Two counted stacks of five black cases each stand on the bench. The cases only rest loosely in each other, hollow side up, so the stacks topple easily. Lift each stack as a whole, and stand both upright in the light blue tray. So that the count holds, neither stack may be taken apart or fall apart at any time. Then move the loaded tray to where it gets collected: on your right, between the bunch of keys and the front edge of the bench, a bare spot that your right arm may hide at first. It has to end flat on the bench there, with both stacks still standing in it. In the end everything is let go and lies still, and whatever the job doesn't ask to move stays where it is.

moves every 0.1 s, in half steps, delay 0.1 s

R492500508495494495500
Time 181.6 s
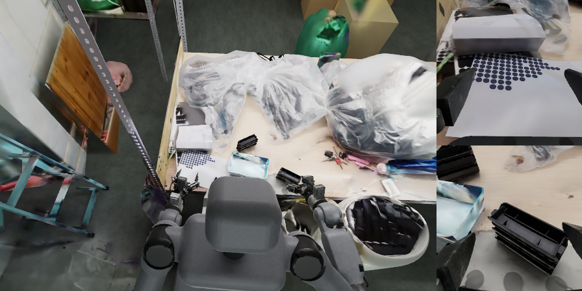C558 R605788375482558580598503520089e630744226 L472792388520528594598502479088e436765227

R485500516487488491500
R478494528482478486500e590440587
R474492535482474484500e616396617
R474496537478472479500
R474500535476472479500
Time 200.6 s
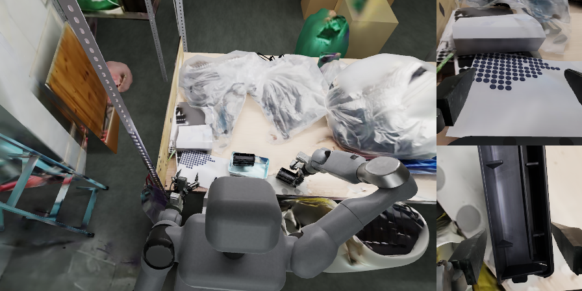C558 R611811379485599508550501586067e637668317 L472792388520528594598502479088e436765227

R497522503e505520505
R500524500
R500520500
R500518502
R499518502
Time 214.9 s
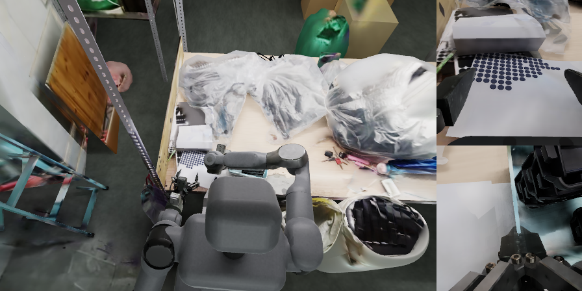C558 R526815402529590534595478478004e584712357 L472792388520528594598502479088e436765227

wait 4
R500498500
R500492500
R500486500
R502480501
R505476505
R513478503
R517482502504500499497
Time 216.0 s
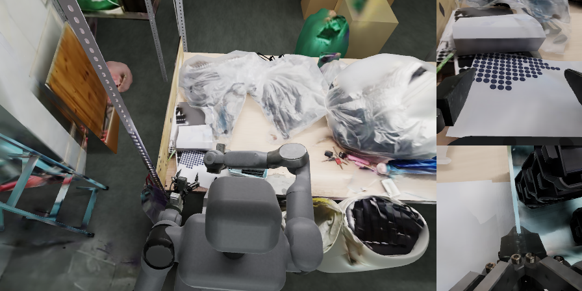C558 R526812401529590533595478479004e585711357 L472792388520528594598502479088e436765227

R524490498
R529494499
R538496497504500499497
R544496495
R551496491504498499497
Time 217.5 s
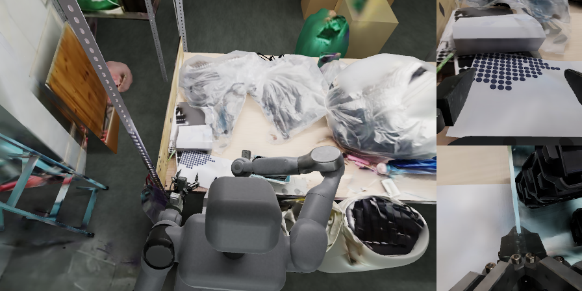C558 R557811393527589537596478481004e613701348 L472792388520528594598502479088e436765227

R562494491
R561496489500498500497
R559496489
R560496491
R557496490502498500497
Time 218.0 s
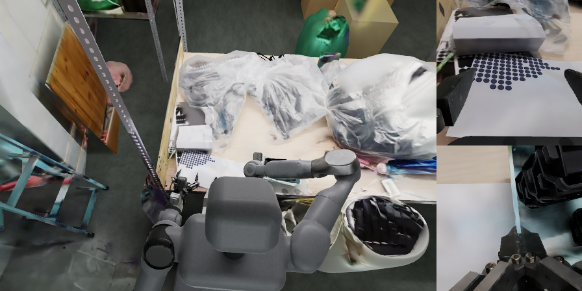C558 R571811391527589537596478483004e623697341 L472792388520528594598502479088e436765227

R559496487e539478466
R561496487500498500497e540480463
R562496491
R560496491501498498497
R559496489
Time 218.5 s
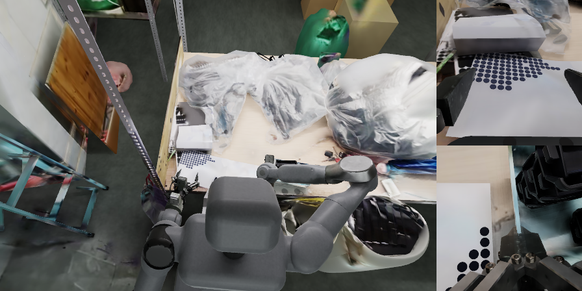C558 R584811388526589538596478485004e633693332 L472792388520528594598502479088e436765227

R557498488
R559498489500498500497e546504443
R557496490e545506439
R557498490
R555500490502498501497
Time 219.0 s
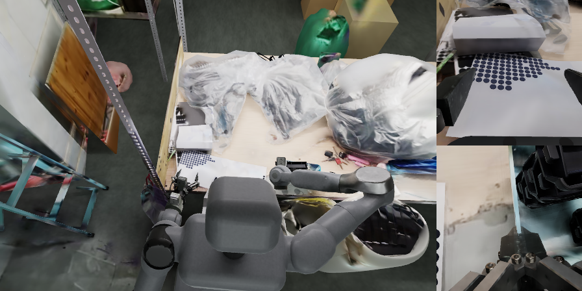C558 R597811385526588539596477487004e642693321 L472792388520528594598502479088e436765227

R560498491
R561498489
R557496490500498500497
R558496492
R560496493e527514436
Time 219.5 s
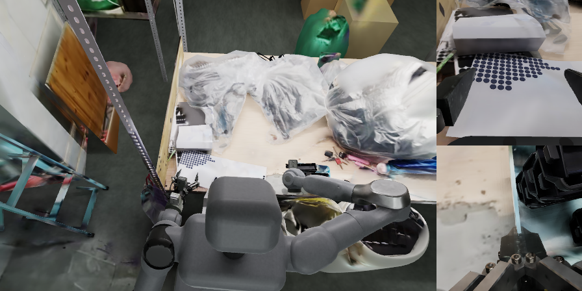C558 R611811382524589539597478490004e650693307 L472792388520528594598502479088e436765227

R563496495502500500497e525516434
R560498493
R560500493502500500497
R561498495
R563498495500498500497
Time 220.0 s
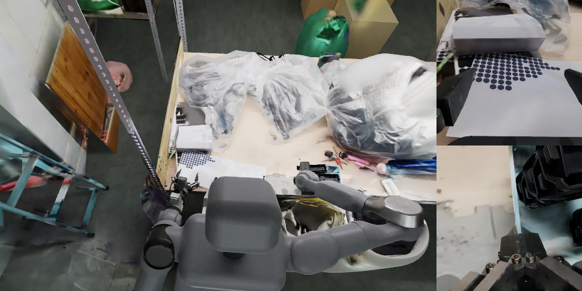C558 R623812381524589540597478492004e654695294 L472792388520528594598502479088e436765227

R563496495
R563494497
R561496497502500500497
R561498497
R561498495502500500497
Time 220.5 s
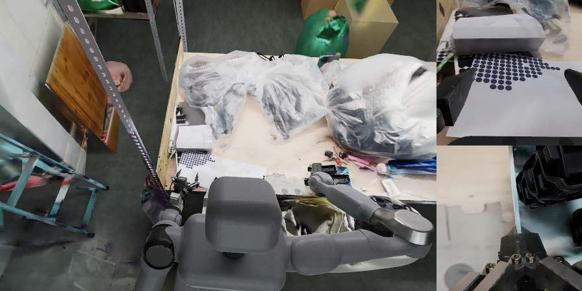C558 R638812379522589540597478495004e657697281 L472792388520528594598502479088e436765227

R559496496
R555496497502500500497
R549496498
R531496501
R525498500
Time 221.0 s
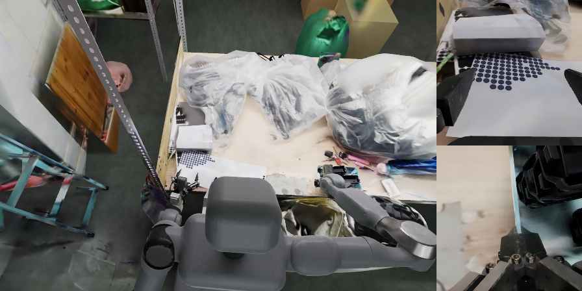C558 R650812377522589540597478496004e657699273 L472792388520528594598502479088e436765227

R523500502502498500497
R521500501
R518504500
R513506501
R513506501
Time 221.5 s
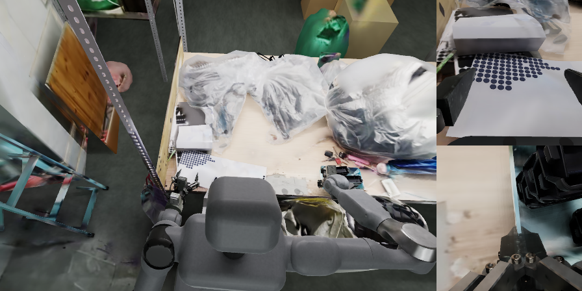C558 R653813377522589541597478497004e658699272 L472792388520528594598502479088e436765227

R508508500
R507512502
R505510503
R502508501
R500506502
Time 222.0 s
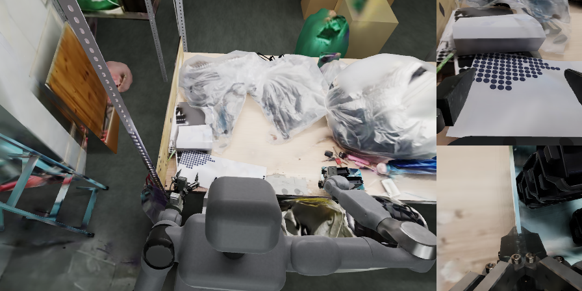C558 R655815377522588541597478496004e657699273 L472792388520528594598502479088e436765227

R500506500
R500506500
R502504500500500500517
R501502498500500500517
R500502498500500500515
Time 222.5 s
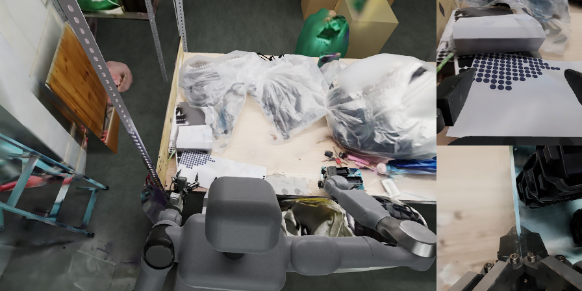C558 R655816378522588541597477496010e657699274 L472792388520528594598502479088e436765227

R500502498500500500506
hold
hold
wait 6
R496484493
R492470485
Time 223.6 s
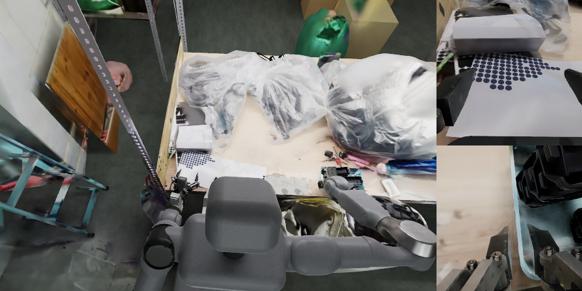C558 R655816377522588541597477496020e657699272 L472792388520528594598502479088e436765227

R485438481502500501509
R480414478502500501509
R486422485504500501528
R488434495504500501523
R489428480498500500516
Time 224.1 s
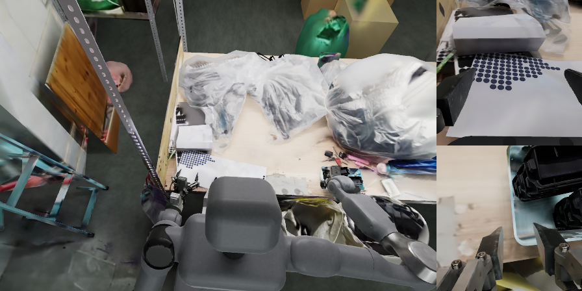C558 R652801372522588542597478496039e657701259 L472792388520528594598502479088e436765227

R488426478498498499515
R488418478498498499511e491410488
R488436486498496499508e492426494
R490456494e494448501
R491482498
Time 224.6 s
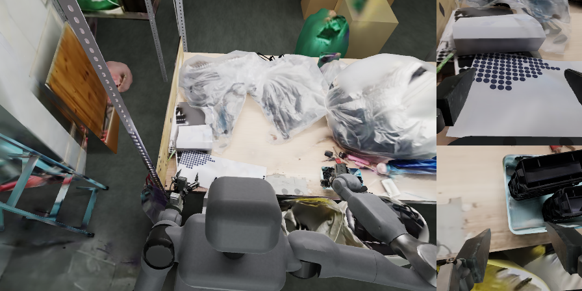C558 R651790369522588542597478496059e656690256 L472792388520528594598502479088e436765227

R495500497
R498502499
hold
hold
hold
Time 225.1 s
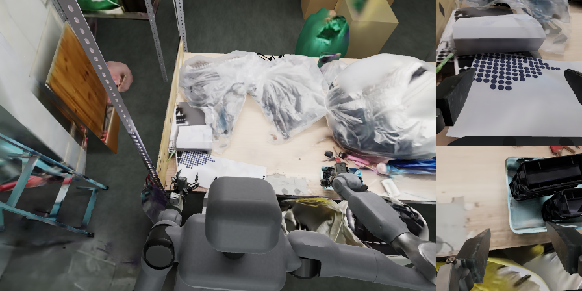C558 R650788369522588542597478497059e655687256 L472792388520528594598502479088e436765227

hold
hold
hold
hold
hold
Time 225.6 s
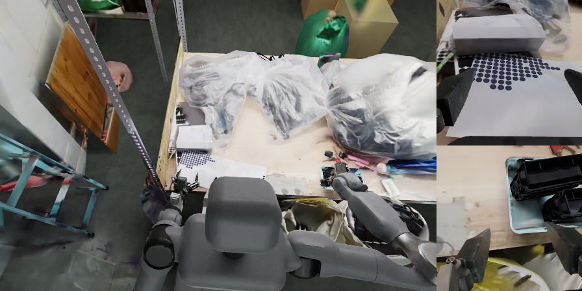C558 R650788369521588542597478497059e655687256 L472792388520528594598502479088e436765227

hold
hold
hold
hold
hold
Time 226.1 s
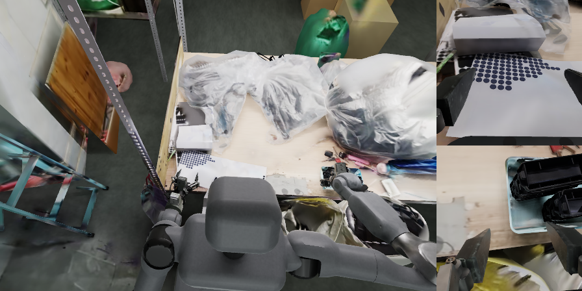C558 R650788369521588542597478497059e655687256 L472792388520528594598502479088e436765227

done
